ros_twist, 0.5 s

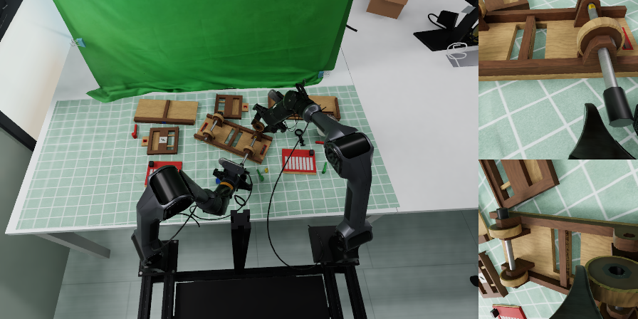R 439 -66 99, 21 45 -87, -40 -77 -50, 47. L 283 19 41, 78 -36 -51, -45 -89 -5, 33. Camera -170 45 951, 48 -3 -88, -5 -100 1

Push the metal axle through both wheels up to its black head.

right_twist: {linear: {x: 0.000, y: 0.000, z: 0.000}, angular: {x: 0.00, y: 0.00, z: 0.00}}
right_gripper: {position: 0.003}
left_twist: {linear: {x: -0.001, y: -0.001, z: 0.001}, angular: {x: 0.00, y: 0.00, z: 0.00}}
left_gripper: {position: 0.032}
